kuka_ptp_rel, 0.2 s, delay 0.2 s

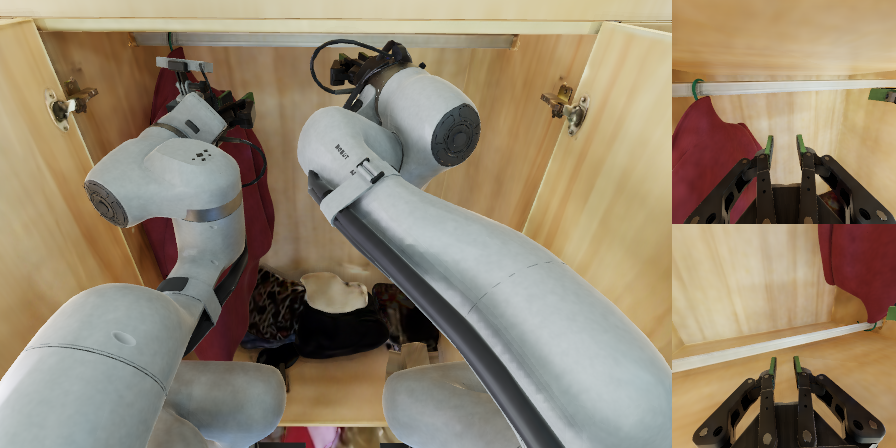R joints 8 -55 18 -143 46 181 151, 405 -32 1022, 95 30 3, -30 95 0, 32. L joints -1 -67 -5 -152 -89 168 84, 390 182 957, 96 -27 8, -28 -96 2, 41. Camera -310 0 1172, 81 0 -59, 0 -100 1

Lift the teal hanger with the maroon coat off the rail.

R: GRIP(32.2)
L: PTP_REL {A1 0.56, A2 -0.27, A3 0.10, A4 0.26, A5 -2.81, A6 1.26, A7 3.23}
L: GRIP(41.8)
